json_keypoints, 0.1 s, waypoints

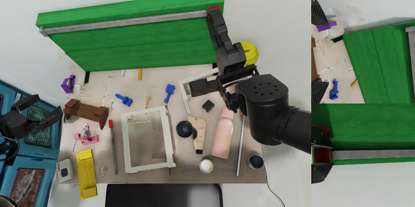R 582 -244 310, 96 27 2, -2 -2 100, 31. L 398 324 182, 75 -35 -56, -42 -91 0, 108. Camera 150 -205 829, 32 21 -93, 3 -98 -21
{"right": {"points": [466.7, -275.8, 306.6, 582.9, -243.5, 284.2, 581.8, -244.3, 334.9]}, "left": {"points": [307.1, 365.9, 248.3, 370.5, 265.7, 181.7, 424.6, 381.5, 181.8]}}

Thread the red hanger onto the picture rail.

{"right": {"points": [467.1, -281.0, 307.7, 582.9, -249.1, 299.5, 582.7, -249.2, 319.5]}, "left": {"points": [307.1, 365.7, 248.1, 370.6, 265.6, 181.4, 424.6, 381.4, 181.5]}}
